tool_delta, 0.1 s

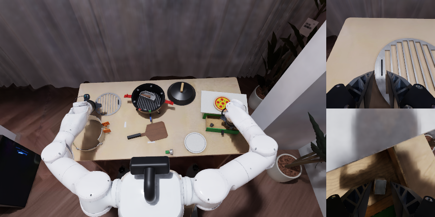R 433 1191 542, 21 97 8, 86 -15 -49, 32. L -480 1167 703, -6 77 63, 100 0 10, 20. Camera 1224, -1 87 50, 100 1 0

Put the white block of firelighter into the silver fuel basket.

R500500502499500500468 L500500500500500500501
